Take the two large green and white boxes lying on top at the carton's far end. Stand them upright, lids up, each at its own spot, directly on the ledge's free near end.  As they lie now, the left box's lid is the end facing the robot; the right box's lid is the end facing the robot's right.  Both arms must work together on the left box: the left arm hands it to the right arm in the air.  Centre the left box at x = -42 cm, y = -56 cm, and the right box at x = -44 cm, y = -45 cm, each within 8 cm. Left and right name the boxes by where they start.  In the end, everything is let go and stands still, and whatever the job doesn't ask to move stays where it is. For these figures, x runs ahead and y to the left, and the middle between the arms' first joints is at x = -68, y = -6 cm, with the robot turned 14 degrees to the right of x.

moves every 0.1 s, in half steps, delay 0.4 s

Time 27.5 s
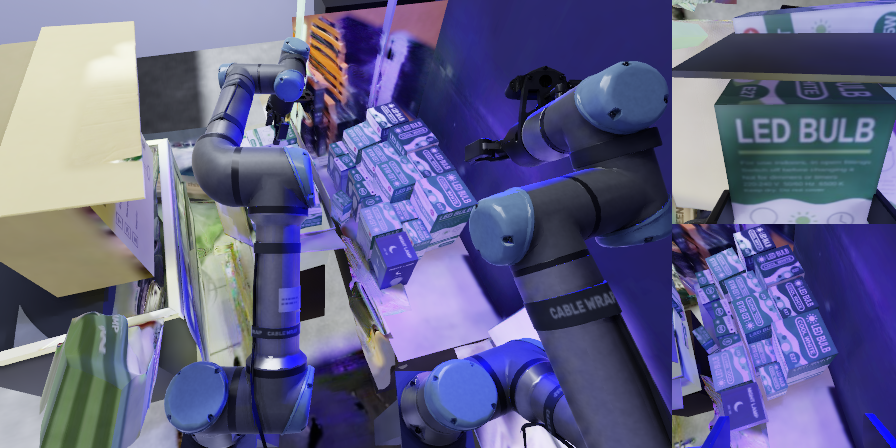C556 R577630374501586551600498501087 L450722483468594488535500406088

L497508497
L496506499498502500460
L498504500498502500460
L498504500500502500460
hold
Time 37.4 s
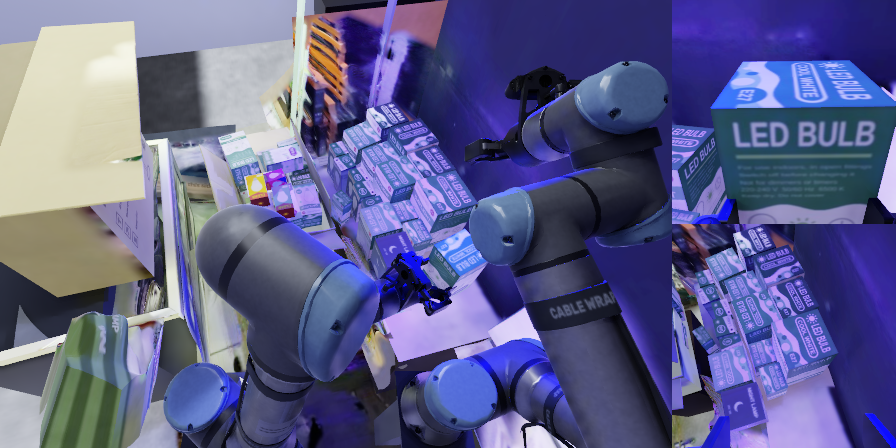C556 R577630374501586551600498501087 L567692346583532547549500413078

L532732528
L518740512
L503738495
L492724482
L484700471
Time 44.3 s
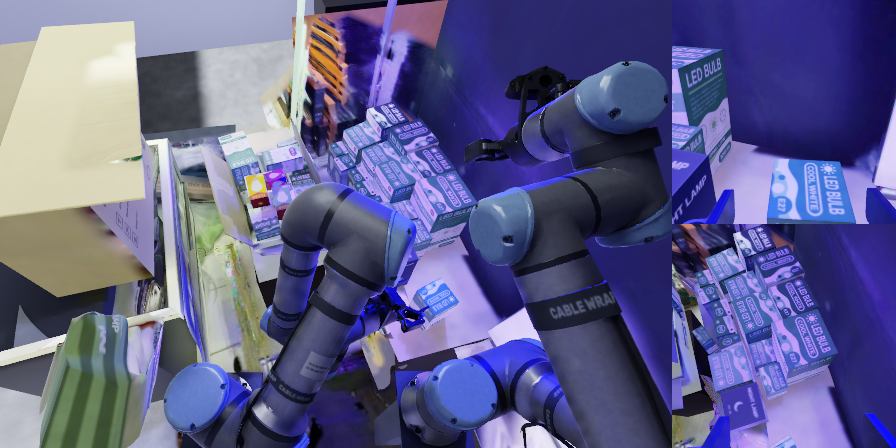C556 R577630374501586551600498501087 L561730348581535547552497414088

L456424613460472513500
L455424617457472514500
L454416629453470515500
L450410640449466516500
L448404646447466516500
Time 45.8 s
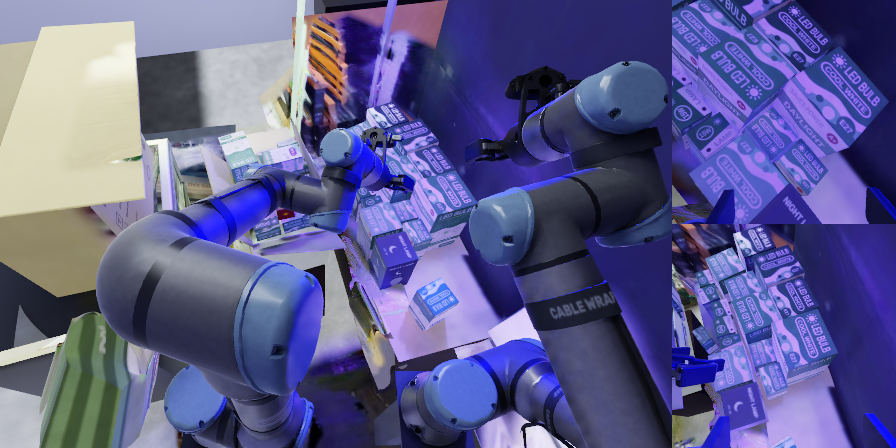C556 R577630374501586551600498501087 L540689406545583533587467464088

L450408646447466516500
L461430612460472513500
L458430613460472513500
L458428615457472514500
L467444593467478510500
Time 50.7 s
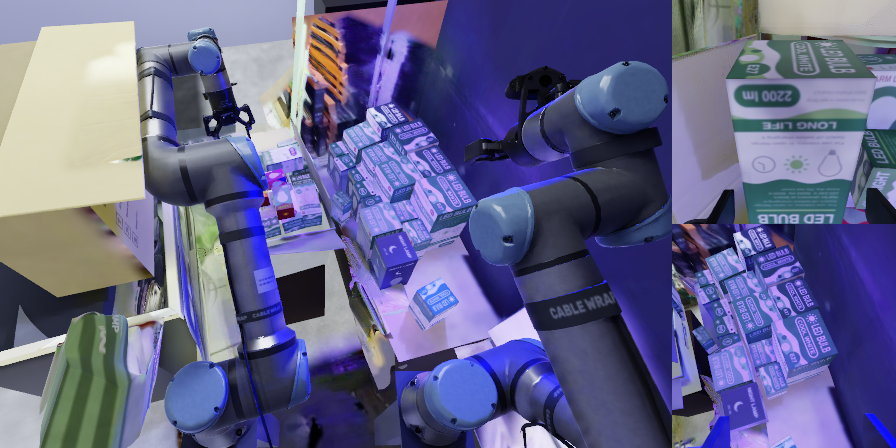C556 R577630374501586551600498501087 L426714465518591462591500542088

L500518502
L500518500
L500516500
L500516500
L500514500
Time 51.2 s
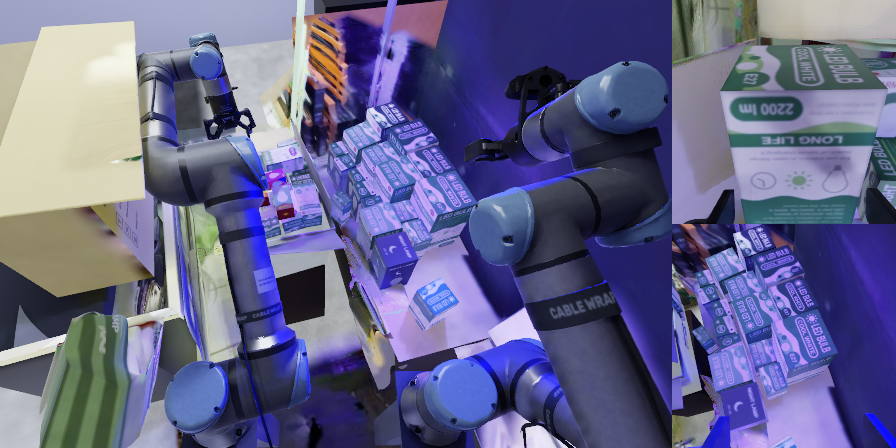C556 R577630374501586551600498501087 L425718465517591462591500541088

L500512502
L500512502
L500510502
L500510500
L500510500
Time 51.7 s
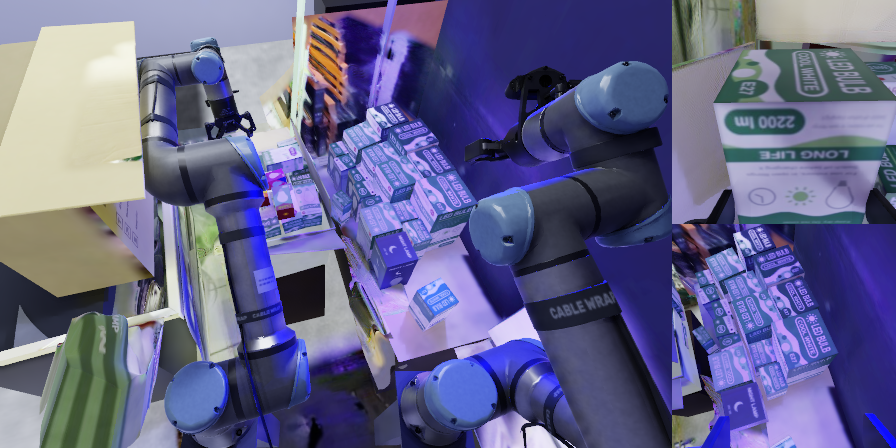C556 R577630374501586551600498501087 L425721465517591462591500541088

L500510500
L500510500
L500508500
L500510500
L500510500
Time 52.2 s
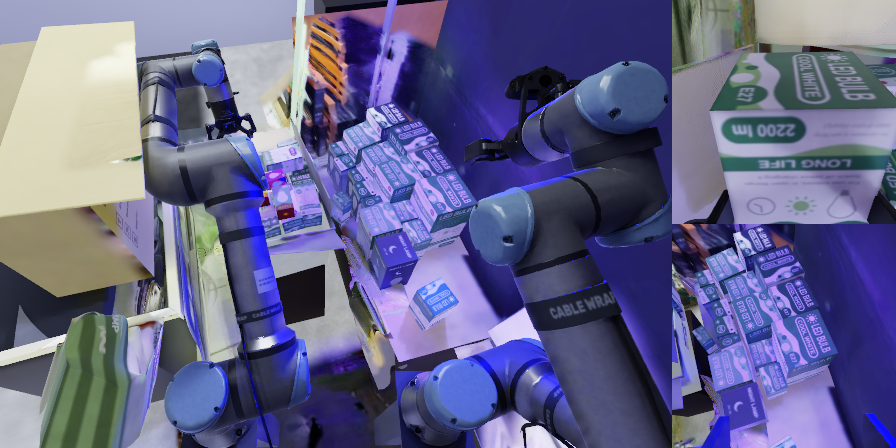C556 R577630374501586551600498501087 L425723465517591462591500541088

L500510500
L500510500
L500510500
L500510500
L500510500
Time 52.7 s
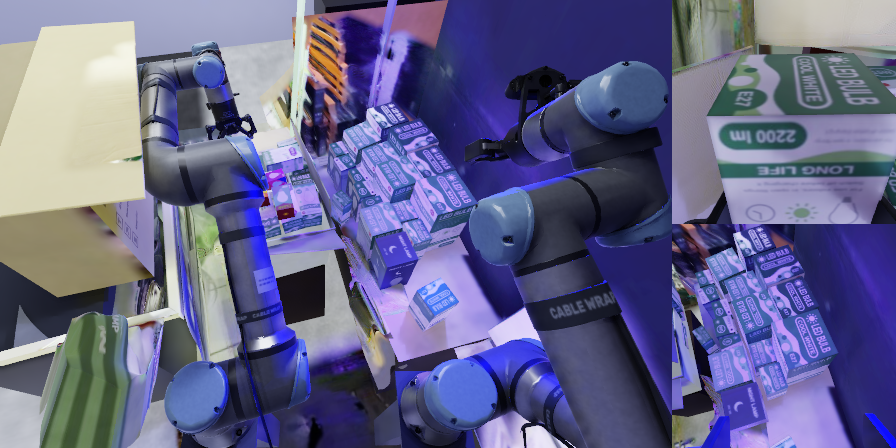C556 R577630374501586551600498501087 L425724465517591463591500541088

L500510500
L500508500
L500506500
L500504500498500500460
L500502500498500500460
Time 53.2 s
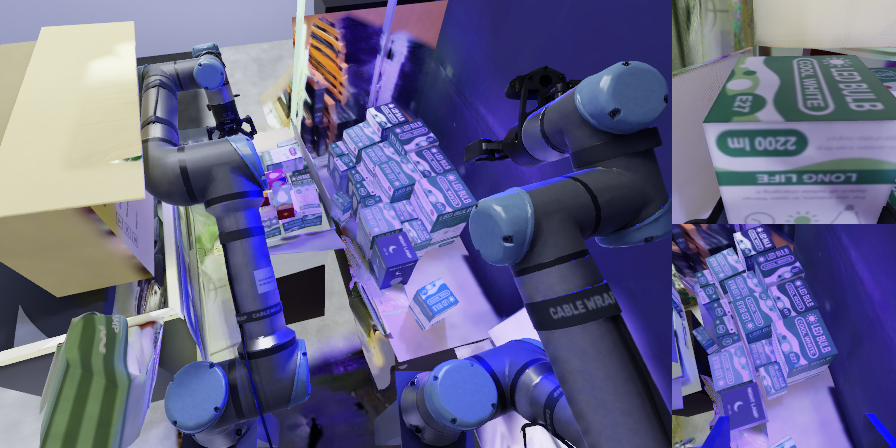C556 R577630374501586551600498501087 L425725465517591463591500541088

L500502500500500500460
L500498502
L502500500500500500460
L502500500500500500460
L502498500500500500460
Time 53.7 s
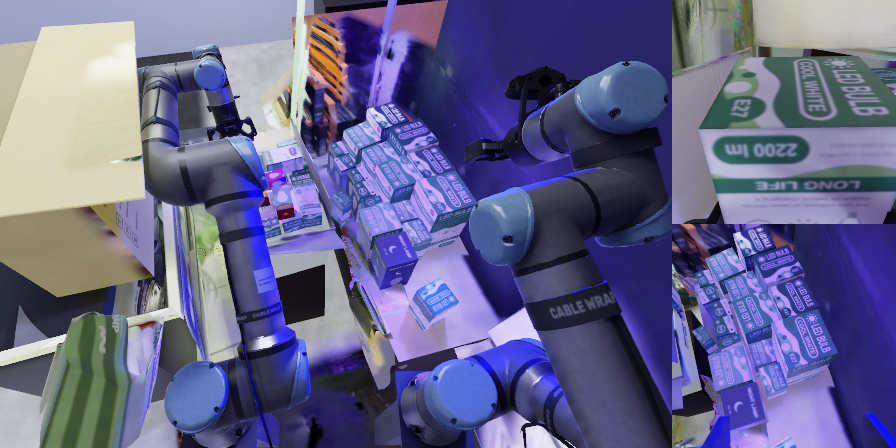C556 R577630374501586551600498501087 L425726465517591462591500541083

L502498500
L500498500
L500498500
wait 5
L504460501
L506422501
L512386503
L516360504
L550352506
L583354508
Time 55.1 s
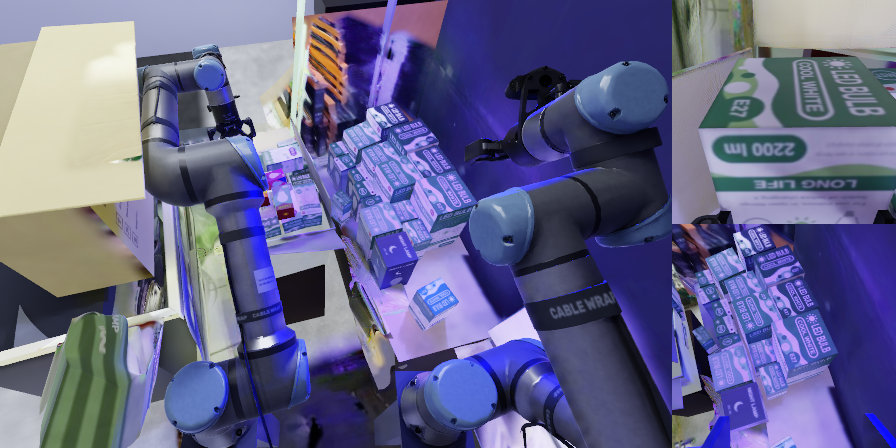C556 R577630374501586551600498501087 L425725465517591462591500541079

L616362505
L600400504
L613410501498498500490
L621410486497492495490
L636402475494486492490
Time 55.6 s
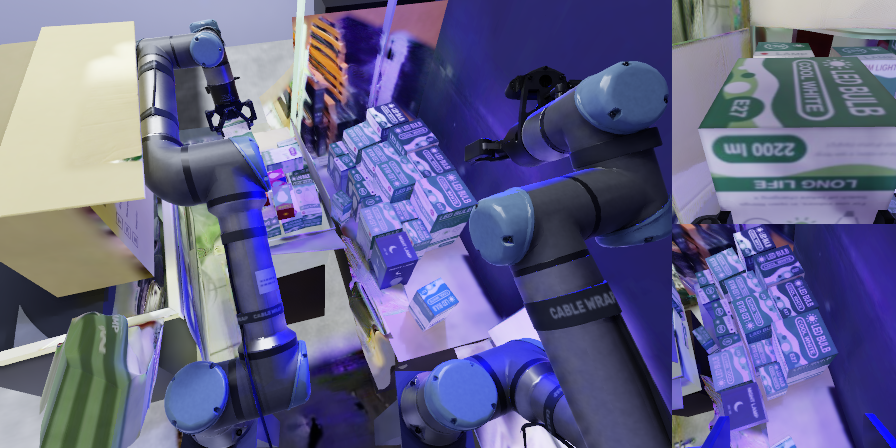C556 R577630374501586551600498501087 L430707465517591462591500541079

L642398450489476487490
L612420455491480487490
L611416440487474485490
L610410428486468482490
L619404416482462479490
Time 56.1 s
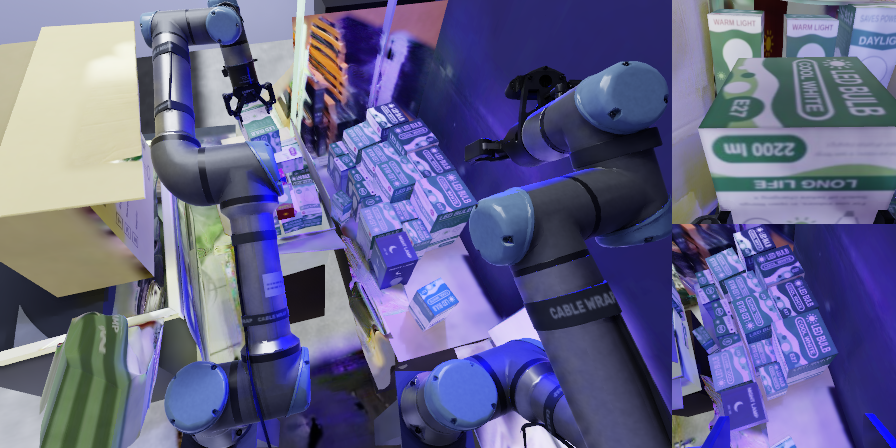C556 R577630374501586551600498501087 L447692465519590461590499544079

L595420430486468482490
L600416426484466482490
L606414421484464480490
L616406411481460477490
L626398403479456474490
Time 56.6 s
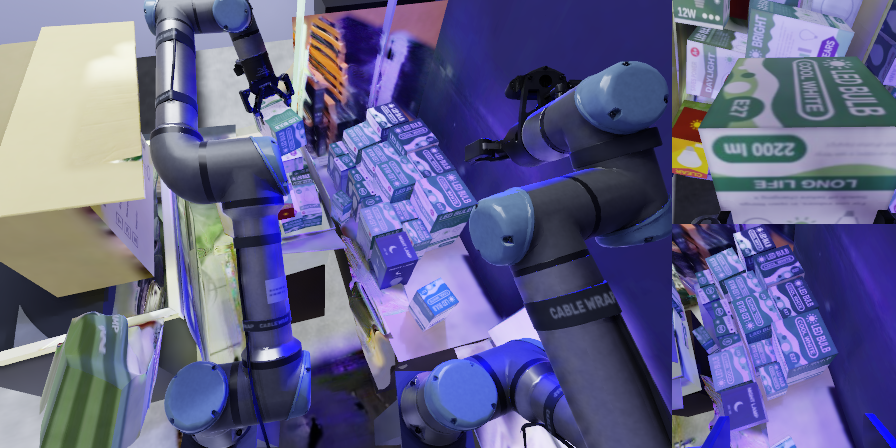C556 R577630374501586551600498501087 L464680455533585459582496557079

L599418423484466480490
L602416420484464480490
L604414418482464479490
L616406411481460477490
L626398403479456476490
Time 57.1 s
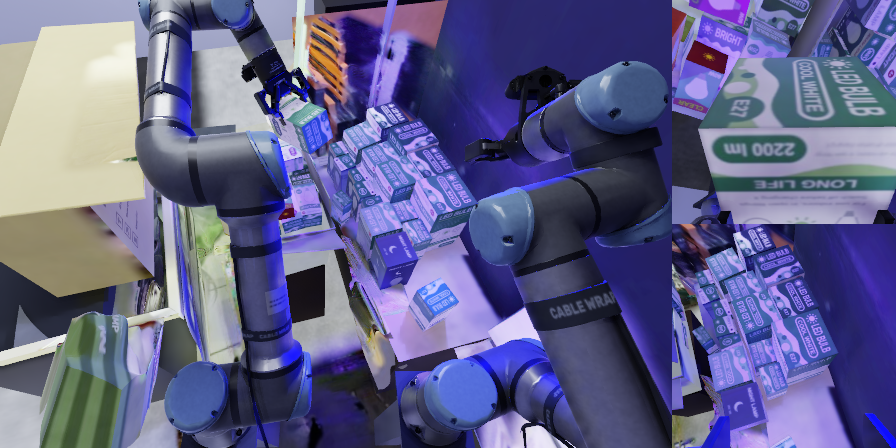C556 R577630374501586551600498501087 L478669445548578459571494570079

L599420423484466482490
L601416422484464480490
L604414418482464479490
L614406410481460477490
L624398404479456474490
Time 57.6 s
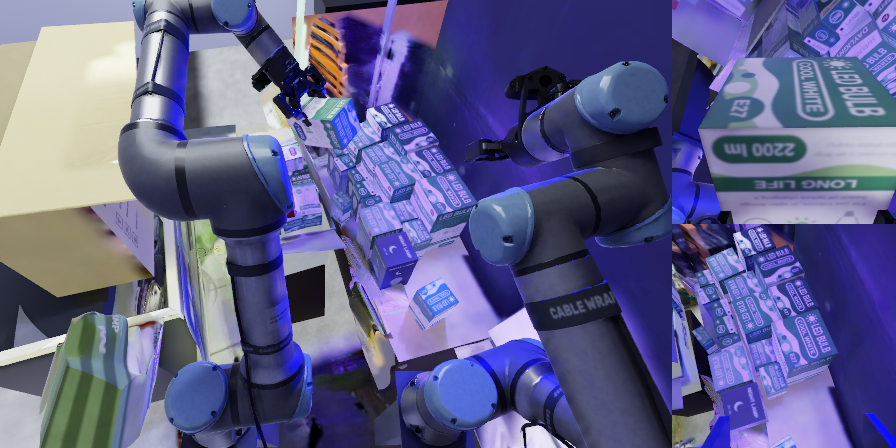C556 R577630374501586551600498501087 L496655431565566464553494585079

L598420425484466480490
L568442447489476485490
L541466469494488492490
L521480482497494495490
L511488490
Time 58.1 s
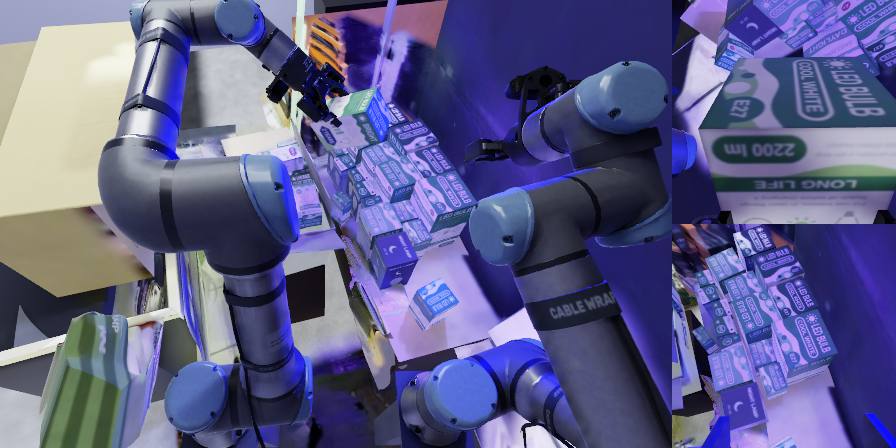C556 R577630374501586551600498501087 L510644420577557471537498593079

L505492495
L505494497
L503494497
L503494497
L502494499
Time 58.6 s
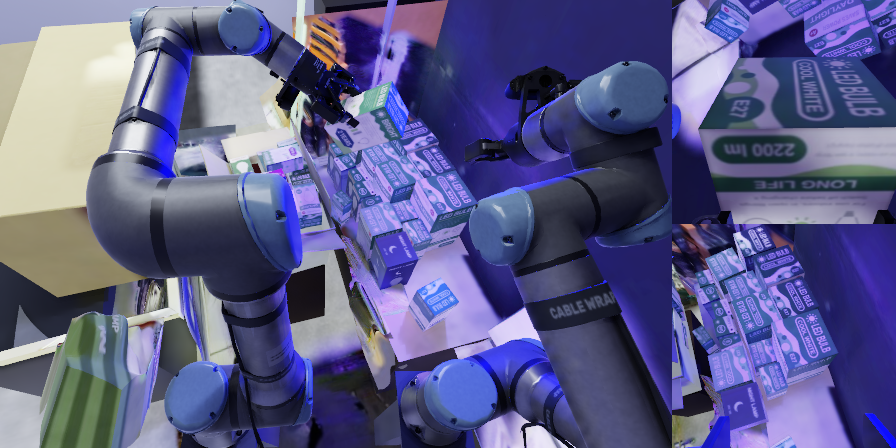C556 R577630374501586551600498501087 L519637414583551476527500596079

L502494499
L502494499
L502494499
L502494499
L502494499
L502494499
L502496499
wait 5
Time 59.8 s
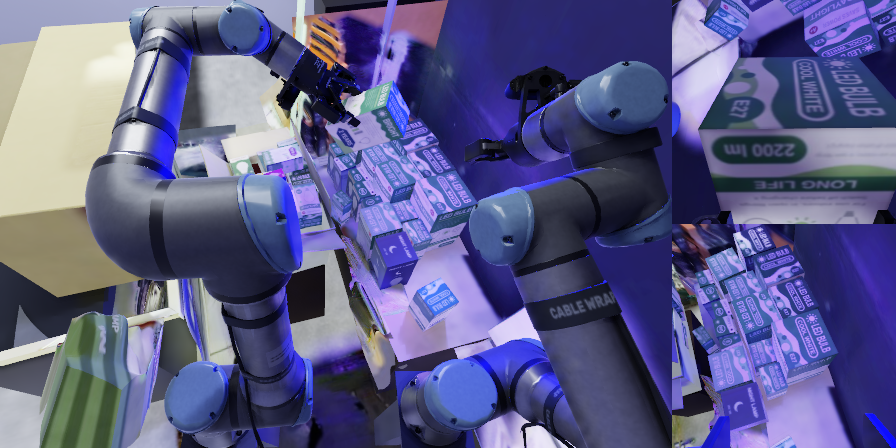C556 R577630374501586551600498501087 L519636413583550477527500596079

R498500501500498500500
R488504505498492501500
R474506512495482503500
R456510520493470504500
R439512531490458506500
R425514539490446508500
R410514548491436510500
R402512555492426515500
R395510561498420518500
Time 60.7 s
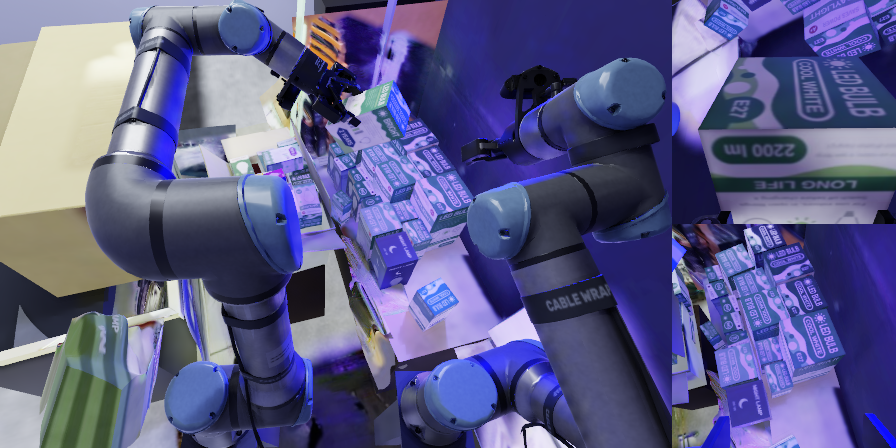C556 R575631375498587550600499505087 L519636413583550477527500596079

R393506569503414523500
R394500573508412527500
R399494578516412529500
R408488583521414532500
R418482583529418534500
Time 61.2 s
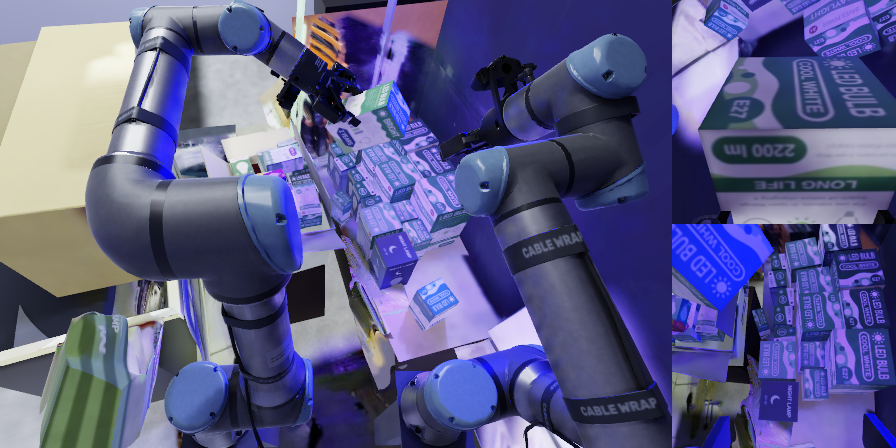C556 R561633382476588541592506540087 L519636413583550477527500596079

R431476582533424535500
R441474580537432536500
R455472576539440534500
R467472568538448532500
R477474560534456529500
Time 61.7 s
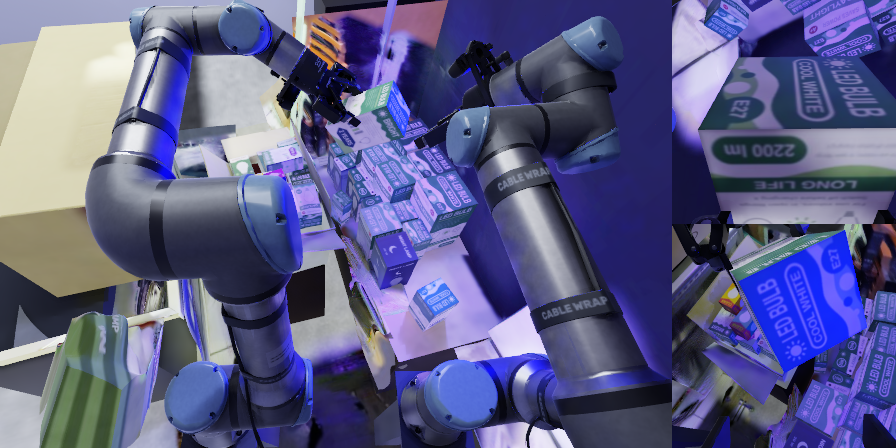C556 R546633394448580529563513576087 L519636413583550477527500596079

R484478550529466524500
R491484537522476518500
R494490523516486512500
R499494514509492506500
R500496508505496503500
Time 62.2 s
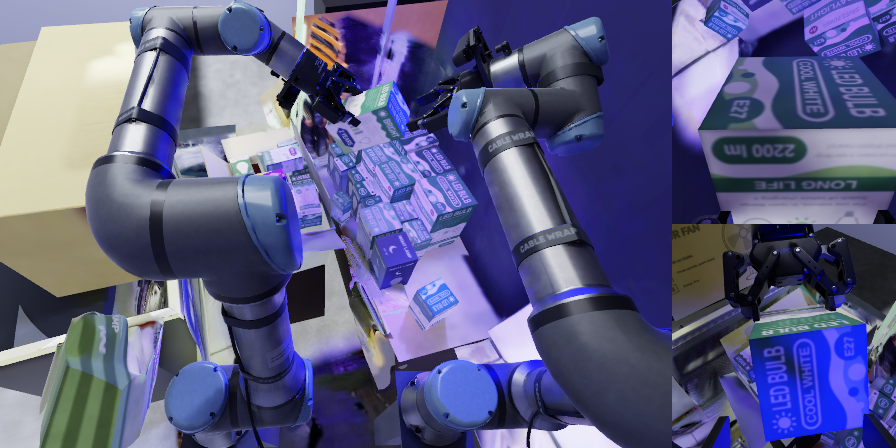C556 R539629403428566524537507593087 L519636413583550477527500596079

R501498504
hold
hold
hold
R491502504
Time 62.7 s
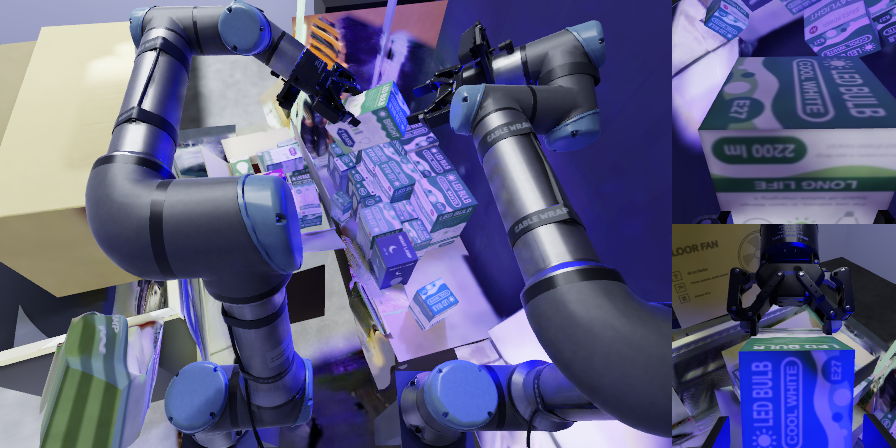C556 R538627408421558522527500596087 L519636413583550477527500596079

R482502508
R480504507
R475510508
R476514506
R476516506
R478516507
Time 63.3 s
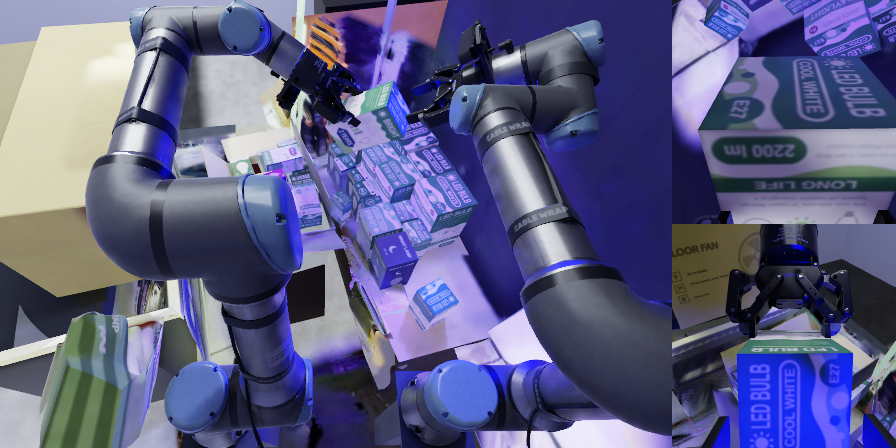C556 R537627408421557522527499596087 L519636413583550477527500596079

R480516505
R480516505
R483514504
R483514504
R485512503
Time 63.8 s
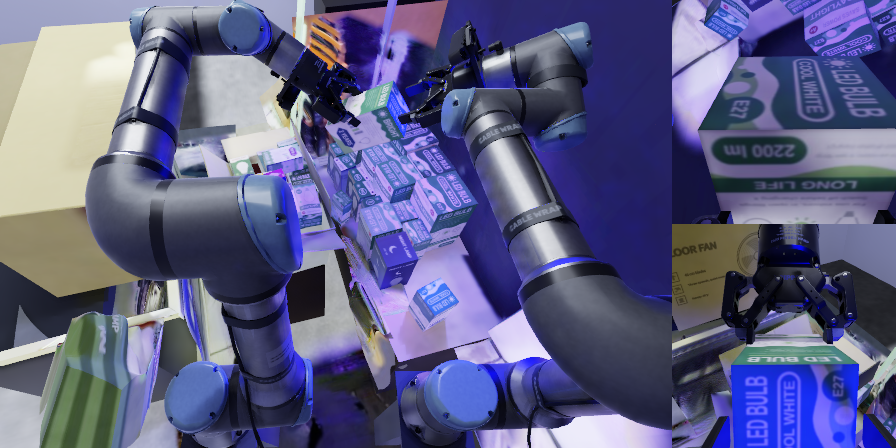C556 R534628409421557522527499596087 L519636413583550477527500596079

R487512503
R489510503
R489510502
R491510502
R491508502
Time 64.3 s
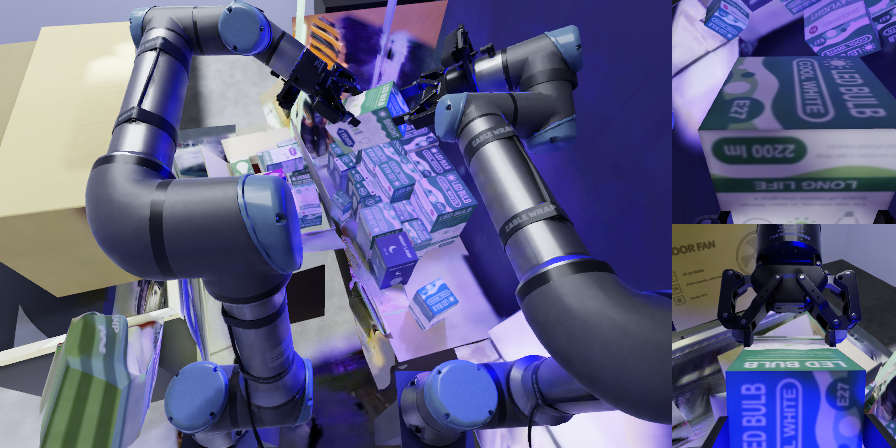C556 R532630410421557522527499596087 L519636413583550477527500596079

R491508502
R491508502
R491508502
R491508502
R491508502
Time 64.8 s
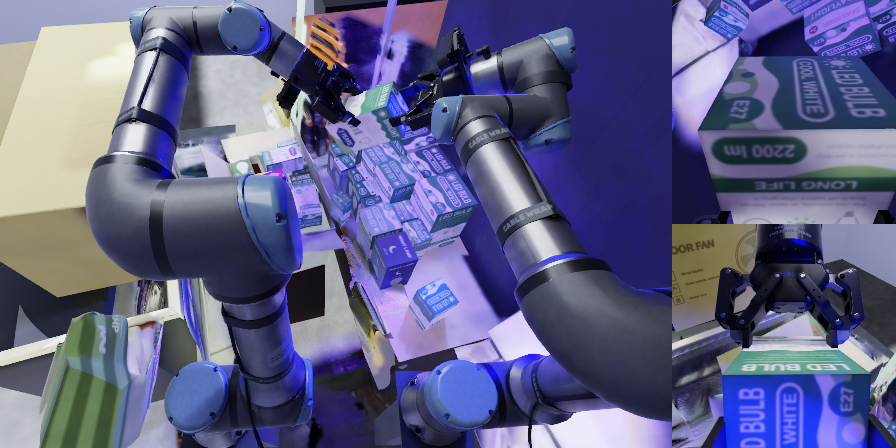C556 R530631410421557522527499596087 L519636413583550477527500596079

R492508500
R494508501
R494508501
R494508501
R493506502
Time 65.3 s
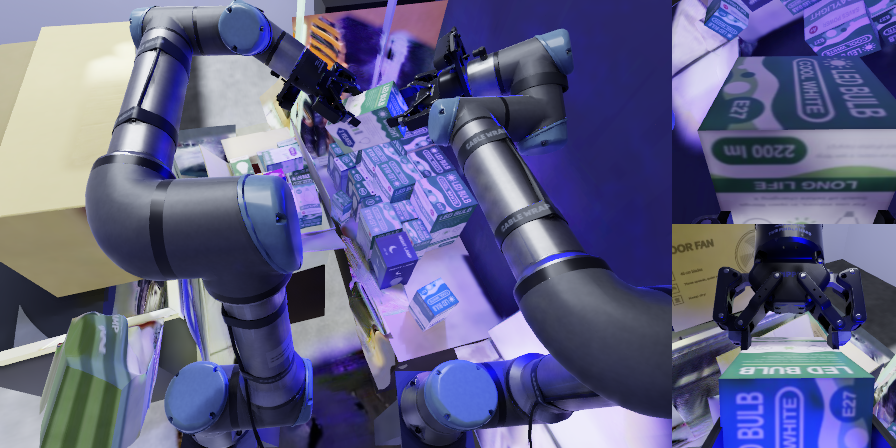C556 R529632411421557522527499596087 L519636413583550477527500596079

R494506501498500500460
R496504501498500500460
R496504499498500500460
hold
R498502500500500500460
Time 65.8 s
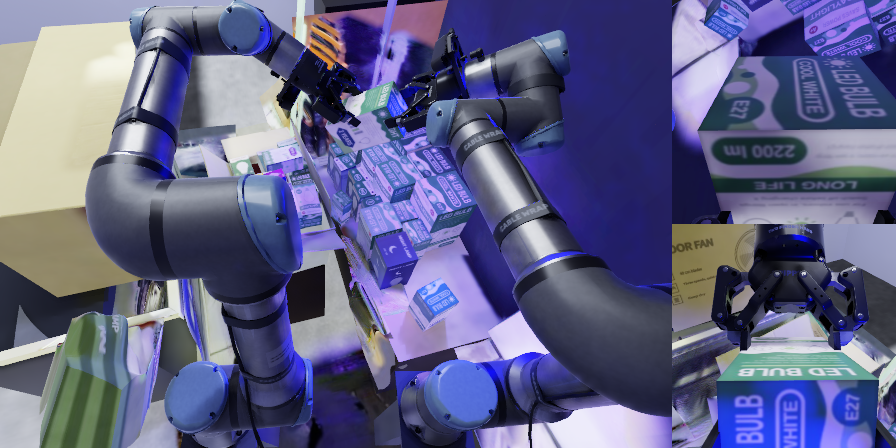C556 R528633411421557522527499596087 L519636413583550477527500596079

R498502500500500500460
R498502500500500500460
R498502500500500500460
hold
hold
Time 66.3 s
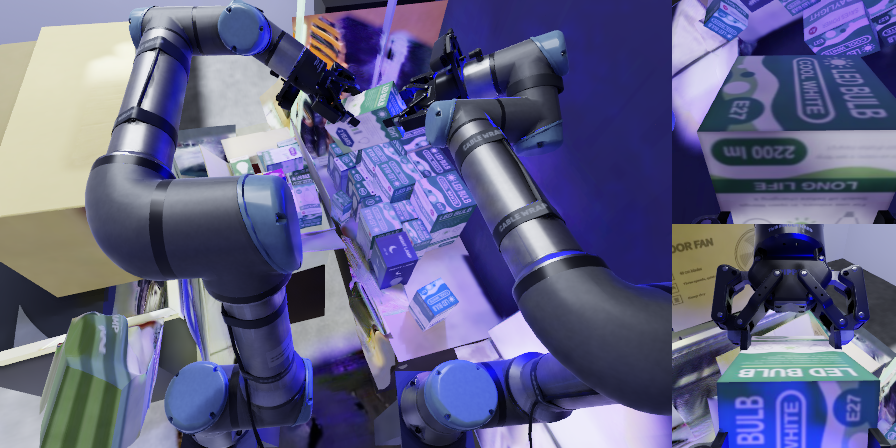C556 R528633411421557522527500596079 L519636413583550477527500596079

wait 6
L500500498500500500514
L500500498500500500509
L500500498500500500509
L500500498500500500509
L500500498500500500508
hold
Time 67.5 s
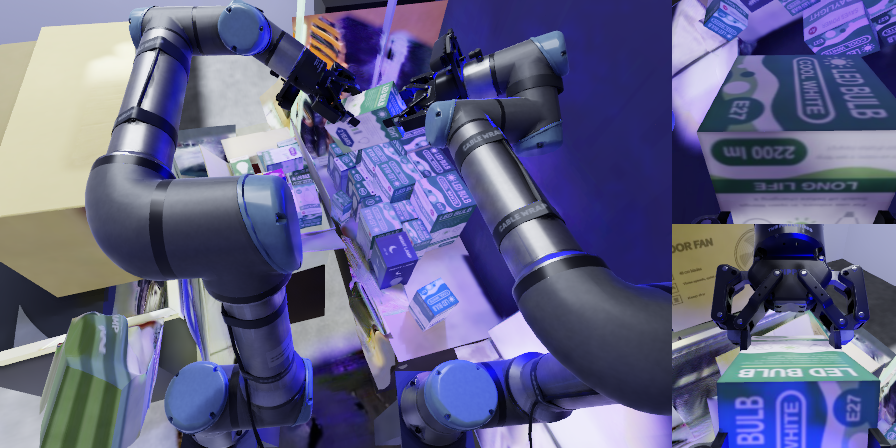C556 R528633411421557522527500596079 L519636413583550477527500596079

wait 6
L480478507
L460456513
L440434518
L425424523
L438440518
L456458512
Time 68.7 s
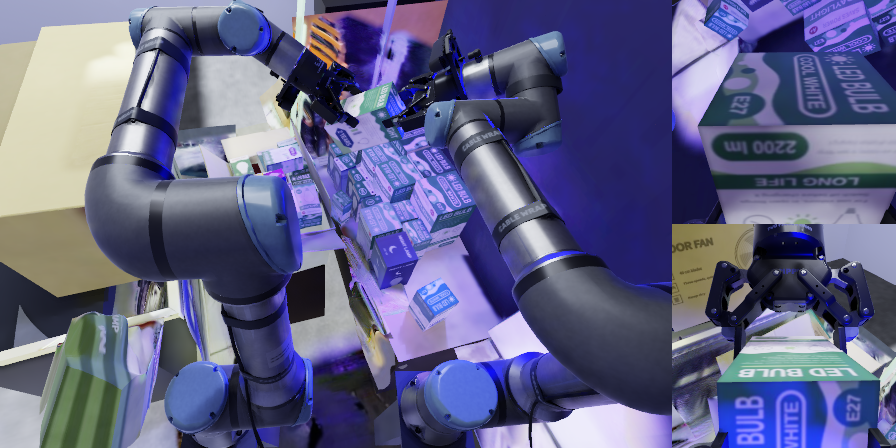C556 R527633411421557522527500596079 L519636413583550477527500596088

L473478508
L486490505
L493496504
L495500503
L497502503
